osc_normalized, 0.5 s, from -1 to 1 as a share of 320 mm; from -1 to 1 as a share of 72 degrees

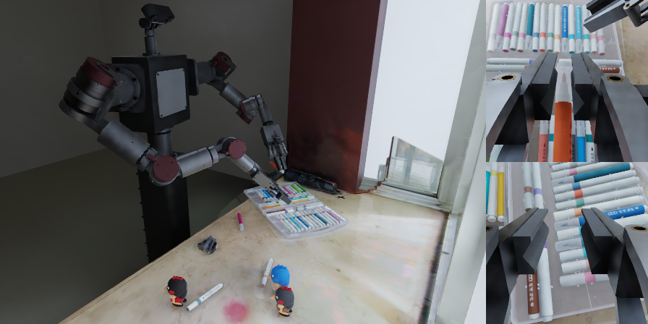R 503 27 98, 56 44 -70, 53 -84 -11, 27. L 451 158 178, 45 -52 -73, -76 -65 -1, 11. Camera 744 -1148 687, -32 88 -34, 94 34 0

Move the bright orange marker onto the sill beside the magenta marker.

[0.188, -0.429, -0.071, 0.094, 0.203, -0.497, 0.32, 0.000, 0.000, 0.000, 0.000, 0.000, 0.000, 1.00]
